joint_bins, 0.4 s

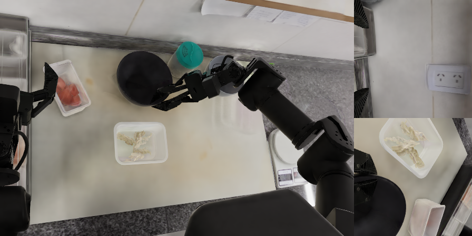R joints -56 -45 79 -64 -18 -35 62, 426 -128 73, -18 71 -68, 84 47 27, 7. L joints 19 8 5 -138 9 38 -5, 491 223 208, 96 -14 -24, -14 -99 1, 95. Camera 153 204 894, 24 -43 -87, -12 -90 41

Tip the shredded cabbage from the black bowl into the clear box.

128 129 128 131 126 126 130 72 128 128 128 128 128 128 128 255
